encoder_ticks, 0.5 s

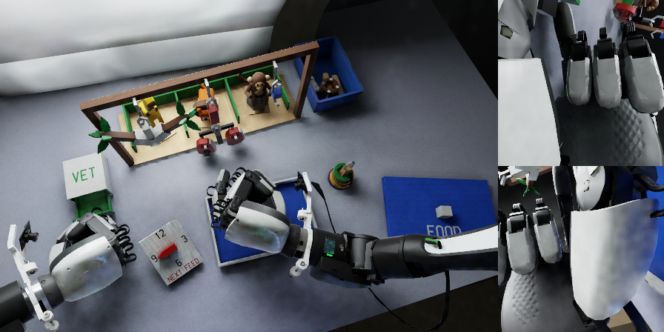R joints -57 -90 71 -12 63 -145, 434 1 63, 83 21 -51, -6 -89 -46, 38, tips 22 106 81, 26 44 88, 23 74 8, 41 72 -2, 58 70 -13. L joints 80 -61 76 31 -66 109, 411 268 22, 50 5 -87, 9 -100 0, 26, tips 35 -98 69, 36 -50 76, 15 -76 6, 30 -74 -6, 46 -72 -18. Camera 225 27 636, 36 -7 -93, -20 -98 0
1404,1029,2851,1910,2764,395,38,22,106,81,26,44,88,23,74,8,41,72,-2,58,70,-13,2961,1350,2914,2404,1293,3288,26,35,-98,69,36,-50,76,15,-76,6,30,-74,-6,46,-72,-18

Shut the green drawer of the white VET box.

1306,1195,2747,1841,2761,365,31,22,103,81,26,46,88,23,74,8,41,72,-2,58,70,-13,2920,1329,2980,2445,1303,3228,32,35,-98,69,36,-51,76,15,-76,6,30,-74,-6,46,-72,-18
